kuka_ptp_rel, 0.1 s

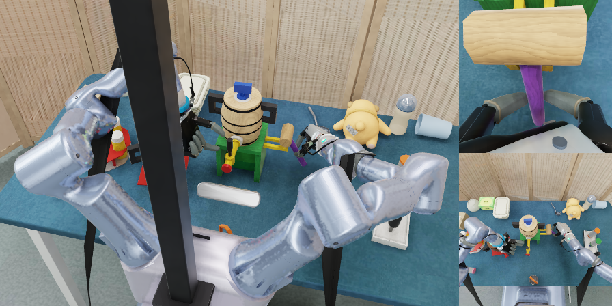R joints 43 -89 44 -81 -2 28 -62, 501 -139 96, -11 55 -83, 99 6 -9, 15, tips 3 79 130, 5 119 136, -7 87 84, -25 86 81, -44 91 80. L joints -62 -97 -96 -70 -66 106 59, 387 62 200, 7 -96 -28, 1 28 -96, 47, tips -1 59 137, 1 129 145, 11 83 87, 29 84 82, 48 90 80. Camera -438 -171 1050, 67 17 -72, 24 -97 0

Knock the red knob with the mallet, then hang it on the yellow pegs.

R: PTP_REL {A1 0.03, A2 -0.67, A3 0.11, A4 0.47, A5 -0.54, A6 0.04, A7 0.05}
R: GRIP(0.0)
L: PTP_REL {A1 -2.34, A2 1.73, A3 -0.21, A4 1.54, A5 -0.58, A6 0.96, A7 2.19}
L: GRIP(56.3)
